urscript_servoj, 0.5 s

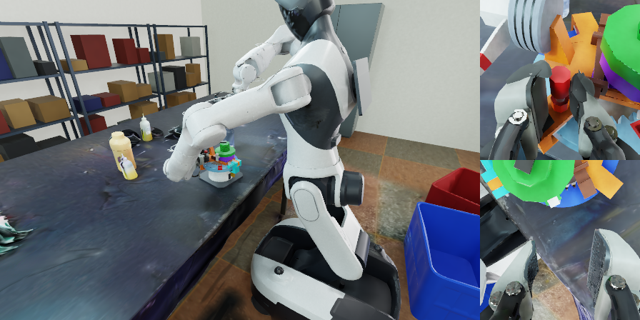R joints 42 -79 -30 -105 38 18 48, 348 44 277, 13 24 -96, 86 -51 -1, 41. L joints 17 -38 25 -70 47 -33 53, 424 173 147, 22 -95 -20, -97 -23 0, 14. Camera -279 985 684, 46 -75 -47, -85 -53 0
servoj([0.7277, -1.3749, -0.5242, -1.8382, 0.6553, 0.3074, 0.8377]) # right
rq_move(168) # right
servoj([0.2955, -0.6716, 0.4375, -1.2135, 0.8287, -0.5748, 0.9211]) # left
rq_move(225) # left

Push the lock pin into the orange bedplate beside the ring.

rq_move(166) # right
servoj([0.3020, -0.6780, 0.4387, -1.2028, 0.8306, -0.5725, 0.9262]) # left
rq_move(198) # left
